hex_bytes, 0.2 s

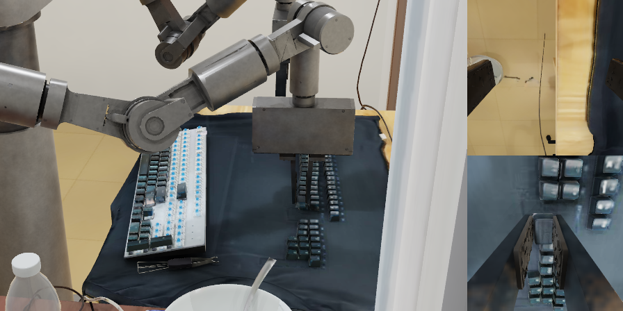R 116 669 1139, 2 100 0, 100 -2 -8, 15. L 111 659 1630, -1 100 0, -11 0 -99, 94. Camera 713, 0 46 89, 100 0 0

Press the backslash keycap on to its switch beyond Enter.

81D6326FE7B680A7C8E2D800800800800800800007
